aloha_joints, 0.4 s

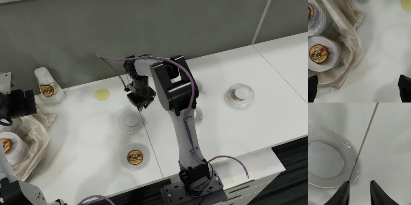R joints 10 120 86 -57 -1 -9, 380 -141 56, -1 1 -100, 32 -95 -2, 23. L joints 12 75 91 -78 6 11, 283 250 317, 46 0 -89, -1 -100 0, 90. Camera -221 4 855, 60 -20 -78, -32 -95 0
[0.202, 1.315, 1.582, -1.361, 0.097, 0.186, 1.00, 0.173, 2.091, 1.502, -0.993, -0.014, -0.155, 0.26]

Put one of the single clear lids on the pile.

[0.202, 1.315, 1.582, -1.361, 0.097, 0.186, 1.00, 0.174, 2.108, 1.501, -0.985, -0.012, -0.156, 0.25]
